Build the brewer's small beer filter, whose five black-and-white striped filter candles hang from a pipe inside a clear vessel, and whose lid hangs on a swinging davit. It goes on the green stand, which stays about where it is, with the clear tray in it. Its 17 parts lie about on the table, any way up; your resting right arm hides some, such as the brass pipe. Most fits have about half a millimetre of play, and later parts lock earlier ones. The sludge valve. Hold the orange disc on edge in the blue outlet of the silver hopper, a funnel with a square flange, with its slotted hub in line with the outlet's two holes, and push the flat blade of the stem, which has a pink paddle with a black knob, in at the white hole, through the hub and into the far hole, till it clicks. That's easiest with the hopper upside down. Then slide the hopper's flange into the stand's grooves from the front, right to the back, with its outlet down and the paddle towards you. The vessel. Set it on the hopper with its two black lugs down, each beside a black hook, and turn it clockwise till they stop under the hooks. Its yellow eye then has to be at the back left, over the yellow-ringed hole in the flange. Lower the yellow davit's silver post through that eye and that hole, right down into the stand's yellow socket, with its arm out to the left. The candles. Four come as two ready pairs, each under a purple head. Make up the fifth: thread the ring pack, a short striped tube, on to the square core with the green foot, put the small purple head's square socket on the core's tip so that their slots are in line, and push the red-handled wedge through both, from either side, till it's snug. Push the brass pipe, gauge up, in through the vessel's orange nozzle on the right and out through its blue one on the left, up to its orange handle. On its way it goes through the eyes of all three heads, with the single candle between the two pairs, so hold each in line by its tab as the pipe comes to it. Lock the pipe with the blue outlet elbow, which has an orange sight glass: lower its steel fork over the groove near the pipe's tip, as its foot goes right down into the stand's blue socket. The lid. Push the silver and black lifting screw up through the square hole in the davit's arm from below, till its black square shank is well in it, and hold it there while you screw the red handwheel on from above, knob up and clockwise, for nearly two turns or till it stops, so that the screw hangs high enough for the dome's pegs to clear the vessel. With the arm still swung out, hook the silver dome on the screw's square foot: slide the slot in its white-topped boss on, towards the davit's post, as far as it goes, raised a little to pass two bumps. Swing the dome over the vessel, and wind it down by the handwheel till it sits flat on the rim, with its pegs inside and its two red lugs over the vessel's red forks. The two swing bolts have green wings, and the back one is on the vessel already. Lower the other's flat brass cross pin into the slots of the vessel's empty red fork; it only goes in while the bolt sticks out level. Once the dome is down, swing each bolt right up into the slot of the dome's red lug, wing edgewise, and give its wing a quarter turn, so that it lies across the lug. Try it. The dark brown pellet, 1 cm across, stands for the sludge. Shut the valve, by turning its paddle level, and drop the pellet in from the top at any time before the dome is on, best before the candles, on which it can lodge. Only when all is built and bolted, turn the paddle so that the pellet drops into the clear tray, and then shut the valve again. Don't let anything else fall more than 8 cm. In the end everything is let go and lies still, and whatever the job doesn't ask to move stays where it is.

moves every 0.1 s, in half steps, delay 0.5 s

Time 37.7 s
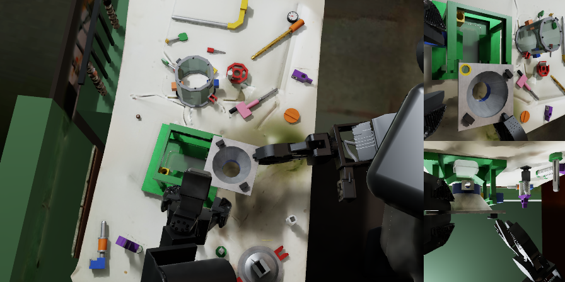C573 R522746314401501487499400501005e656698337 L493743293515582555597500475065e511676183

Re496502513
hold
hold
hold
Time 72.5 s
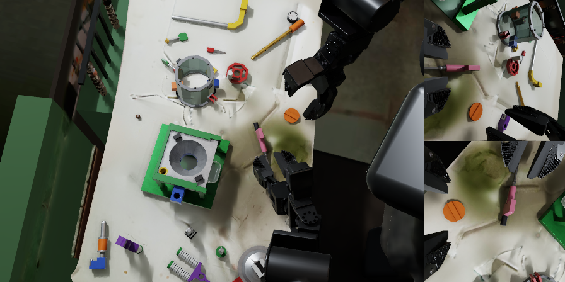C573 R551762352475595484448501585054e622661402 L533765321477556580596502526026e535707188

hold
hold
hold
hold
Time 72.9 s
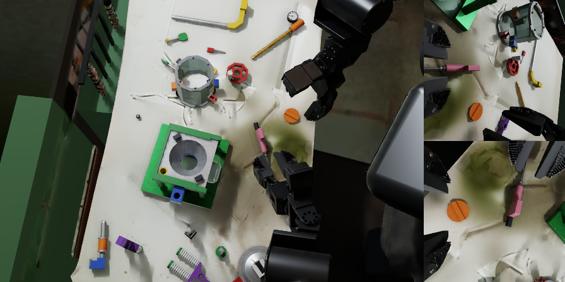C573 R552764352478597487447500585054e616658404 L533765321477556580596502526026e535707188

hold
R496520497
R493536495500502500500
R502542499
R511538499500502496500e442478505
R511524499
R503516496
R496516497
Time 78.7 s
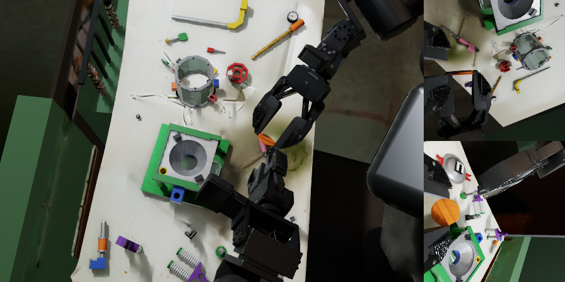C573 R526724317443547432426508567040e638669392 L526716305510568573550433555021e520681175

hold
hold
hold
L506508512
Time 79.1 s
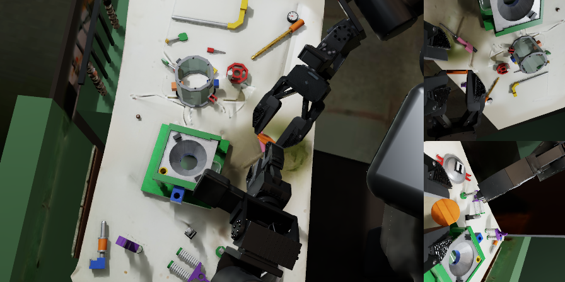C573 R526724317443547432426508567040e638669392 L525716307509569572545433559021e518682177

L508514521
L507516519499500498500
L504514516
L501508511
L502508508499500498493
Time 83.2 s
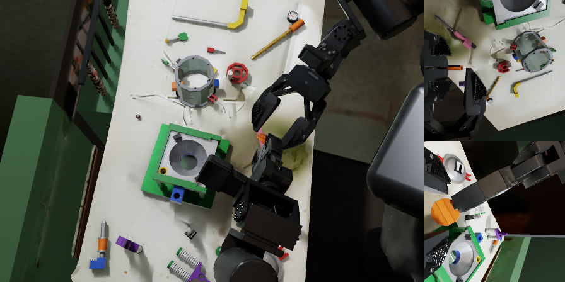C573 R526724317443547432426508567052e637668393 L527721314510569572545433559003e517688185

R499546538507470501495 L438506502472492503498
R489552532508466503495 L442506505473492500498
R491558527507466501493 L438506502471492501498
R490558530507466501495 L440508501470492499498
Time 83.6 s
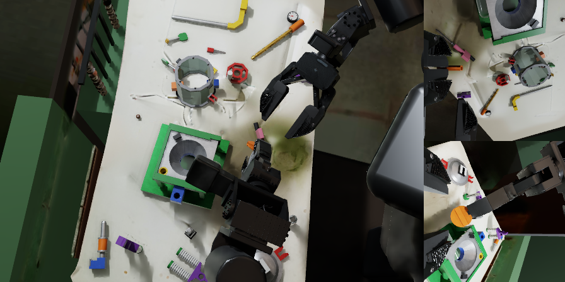C573 R531721322445546431425508565052e645666388 L520724312508576564542439567003e514686187

R495560530506464499494 L439506504471492501498
R493560530509466500500 L438508502471492501498
R496564536511466499495 L440508501471492501498e466442557
R504568534510464497500 L439508500470492502498e467434559
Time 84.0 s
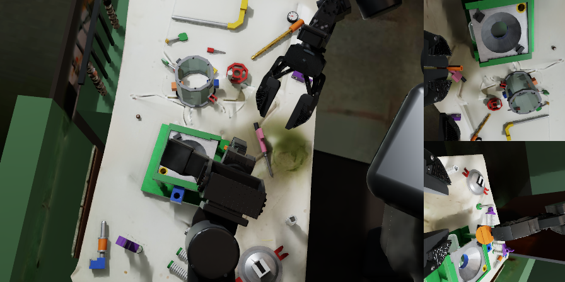C573 R531729328461549422411504546049e632663396 L508726311504588547538455581003e507683197

R500568531510466497494 L438506498471492504498
R496560527509466500495 L446506500474492502498
R495536516504480500500 L467504501485494501498
R497532515504484500500 L476502501489496501498e489454528
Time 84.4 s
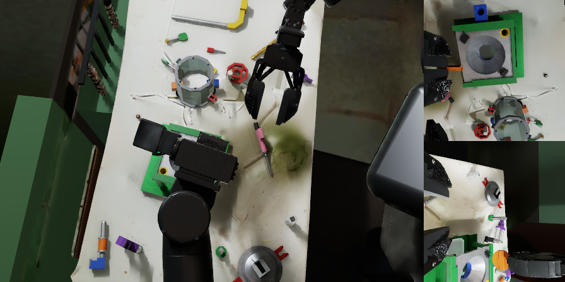C573 R529739333481552416402500522043e601651406 L496728311503596527533473590003e501677210

R499532516504480500500 L479502497488498499498e489448528
R495530516503480501500 L471500497487498502498
R496524513503486501500 L479502499490498503498
R496522511503490501495 L491502500
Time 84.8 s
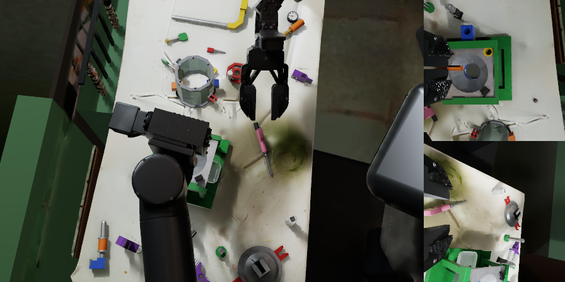C573 R529750338501556417400500499038e577650403 L486730310501600510529491595003e497669221

R499516507503490501495 Le496474505
R501514506503492501500 Le496470502
R499512507503492501500 L495496498
R499514507502490499500
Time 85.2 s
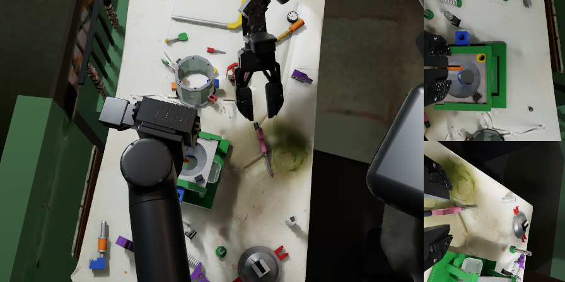C573 R528756341512558420401500485036e568655399 L481731310501600501527499596003e495661226

R498514505502490499500
R500510504
R501504502
hold
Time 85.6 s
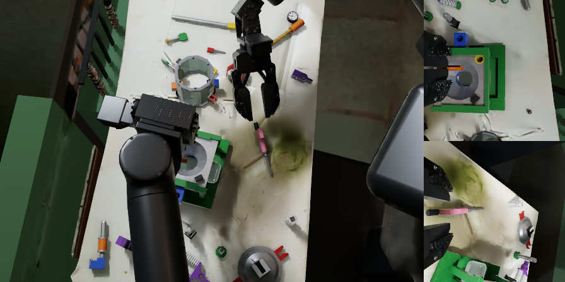C573 R527759342516560421402499480032e564658398 L480731310500600500526500597003e495658228

hold
hold
R503516487
R504528478
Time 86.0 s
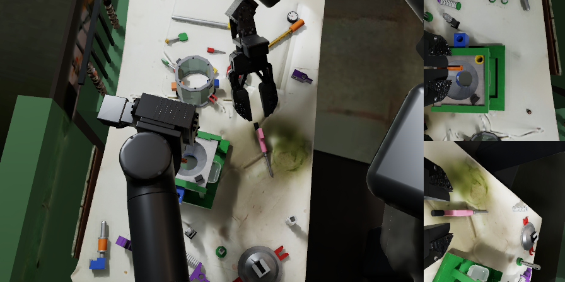C573 R527761343520560423403500474032e561661395 L480731310500600500526500596003e495658228

R508530476
R505524484
R502514490
R502512490500500500493
R502512490500500500493
R504512489502498499494
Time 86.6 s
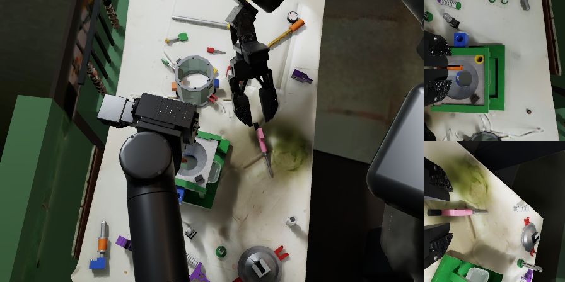C573 R528765340521560423403500474032e560663394 L480731310500600500526500596003e495658228

R502510490
R503508487
R505508488
R506506490
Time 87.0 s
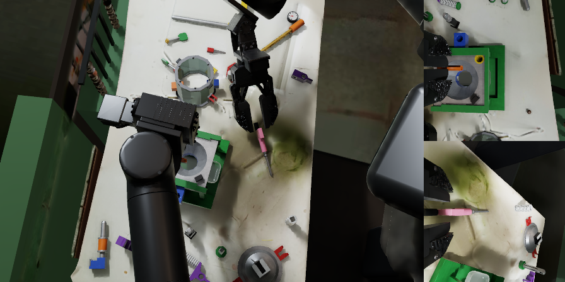C573 R528768338521560423403500474029e559665393 L480731310500600500526500596003e495658228

R504502494
hold
hold
hold
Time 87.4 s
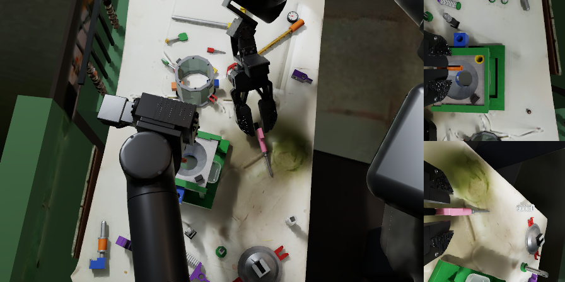C573 R529770336521561424404500473025e558666392 L480731310500600500526500596003e495658228

hold
R500500500500500500475
R500500500500500500475
R500500500500500500483
R500500500500500500491
R500500500500500500491
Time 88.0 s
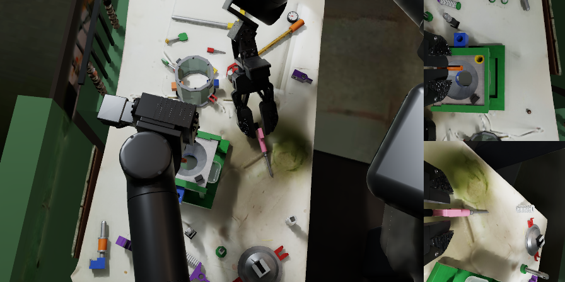C573 R529770335521561423404500473025e558666392 L480731310500600500526500596003e495658228

R500500500500500500491
hold
hold
hold
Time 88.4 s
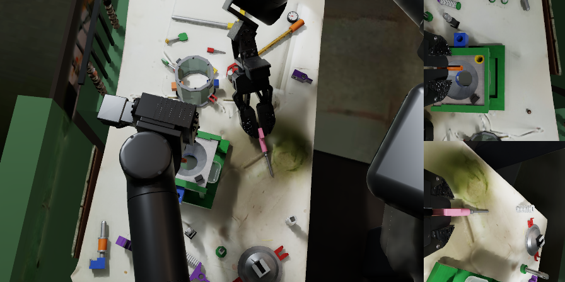C573 R529770335521561423404500473010e558665393 L480731310500600500526500596003e495658229

hold
R499470498498504501491 L515520517
R500440496498508501491 L529540535502498499498
R497450499 L527536527
R499474489499516503491 L512542510
R501488484498532501491 L502554504
R505490479496536502491 L504540500
R503492476496536502491 L504514498
R503494476496536502491
R504494478496536502491
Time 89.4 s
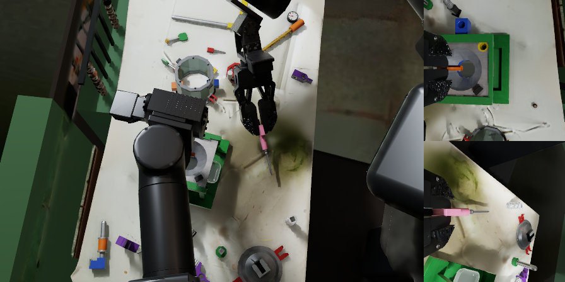C573 R528762334516560422402499479010e563659396 L484736315500600501526499597003e496661232

R504494478496536502491
R503494476495536503491
R503494476495534503491
R508496476496534500491
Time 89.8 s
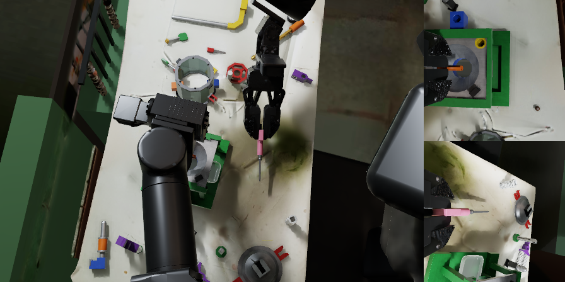C573 R528761331497560420400497502010e571655401 L485742315501600501525499597003e497663233

R510498475496536500491
R509498473496536500491
R510498475496536500491
R507496474494536501491
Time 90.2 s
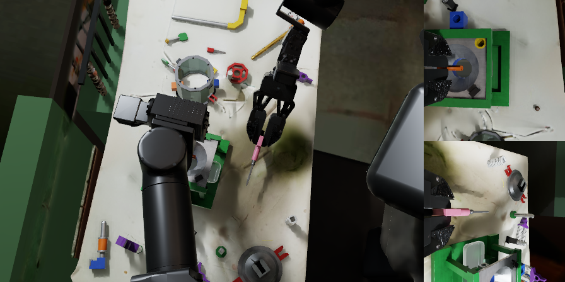C573 R527760326470557423406494532010e583655405 L484742315500600500525499597003e497663233

R507498474494536501491
R507500474496534500491
R507500474496534500491
R506498472494536501491
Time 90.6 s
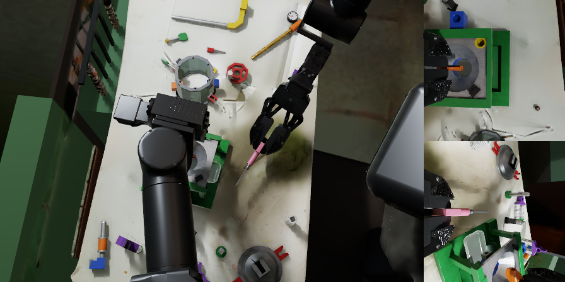C573 R527760322449555433418493557010e589657405 L485742315500600501525499597003e497663233

R508500471494536501491
R507502474496534500491
R507500474496534500491
R504500473494536501491
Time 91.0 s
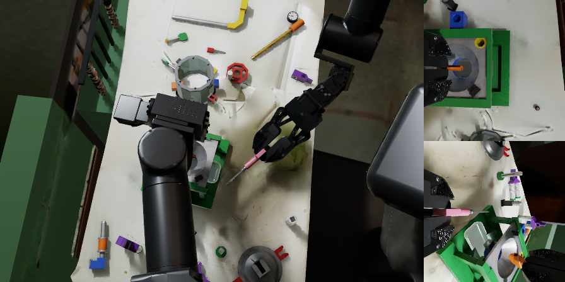C573 R526760318432552448437493577010e587663404 L485742315500600501525499597003e497663233

R506502472494536501491
R505504475494536501491
R503504476496536502491
R503504479496536502491
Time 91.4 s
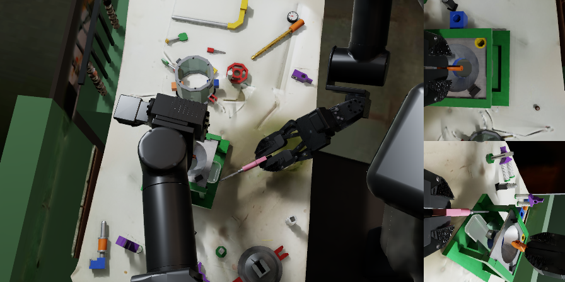C573 R526759314419549468460494591010e581674400 L485742315500600501525499597003e497663233

R502502477496534502491e554580452
R501502479496536502491e617586452
R501508488496540502491
R498510492496540502491
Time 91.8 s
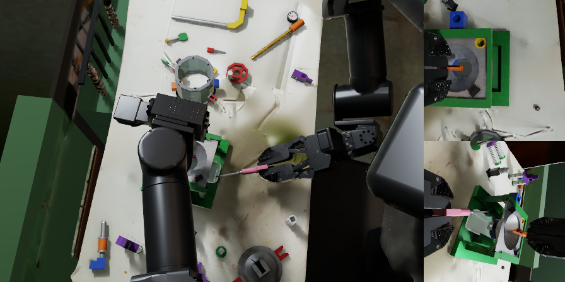C573 R527759310412547490486496599010e577689391 L485742315500600501525499597003e497663233

R493512499497524499491
R490516507498510496491
R484512508
R487510505
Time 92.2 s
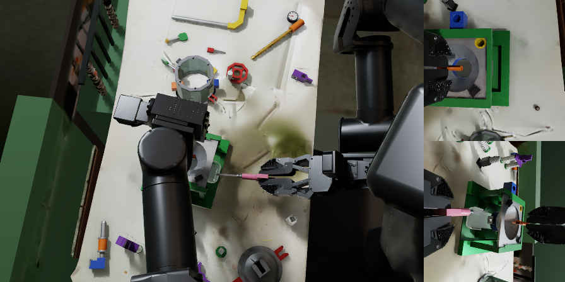C573 R526758305411545511511499599010e587704380 L485742315500600501525499597003e497663233

R487508505e509502495
R487506505e508504494
R489508505
R492508502
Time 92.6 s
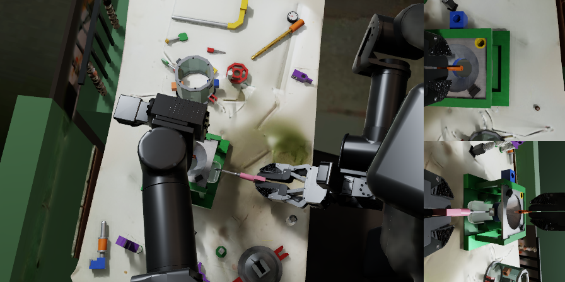C573 R525760304414545523526500597010e600712371 L485742315500600501525499597003e497663233

R496504500
hold
hold
hold
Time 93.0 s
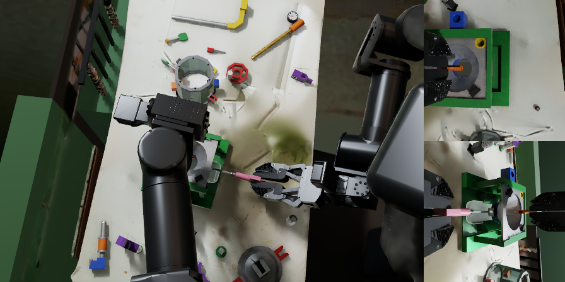C573 R522762305414545523526501597010e600713371 L485742315500600501525499597003e497663233

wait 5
L500512500499500498498
L500526500
L503534501498502496498
L505534502
L503526501
L503520501
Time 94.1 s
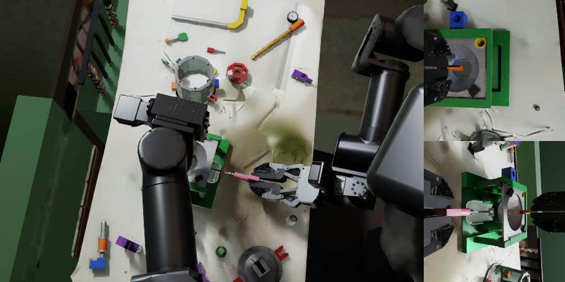C573 R522762305414545523526500597010e600713371 L484743315501600501525499597003e497664233

L503514501
L503512501
L501512502
L502514504
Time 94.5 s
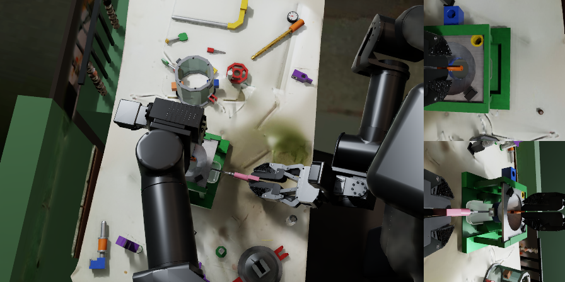C573 R522762305414545523526500597010e600713371 L484748315502600500526500597002e497666235

L504514503
L503512501
L503512501
L503514501
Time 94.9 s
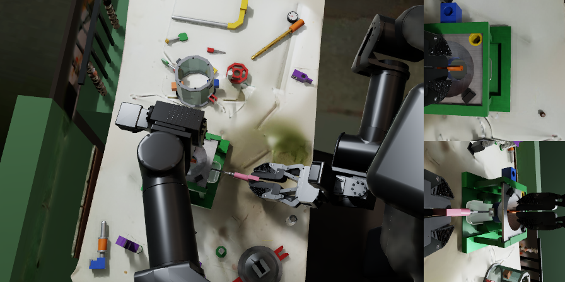C573 R522762305414545523526500597010e600713371 L484751315502600500526500597002e498667235

L503514501
L501512502
L502508504
L504504503
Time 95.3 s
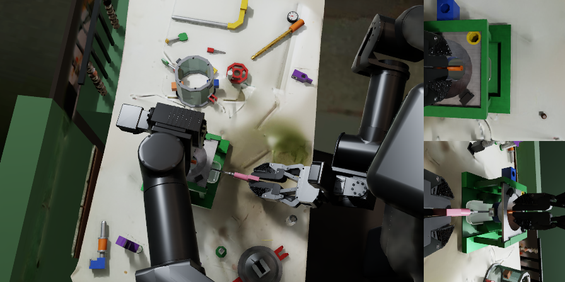C573 R522762305414545523526500597010e600713371 L484754315502600500526500597002e498668236

hold
hold
hold
L502502504499500498498
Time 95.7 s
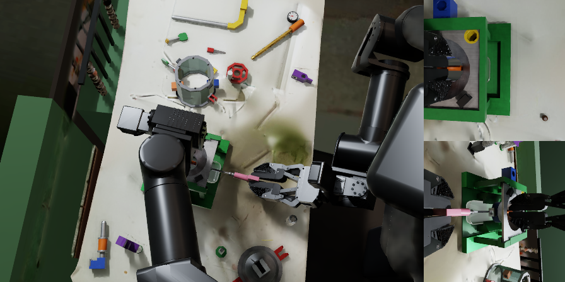C573 R522762305414545523526500597010e600713371 L484756315502600500526500597002e498669236

L502504504
L501506502
L503508501
L503508501
L500508500
L498508501
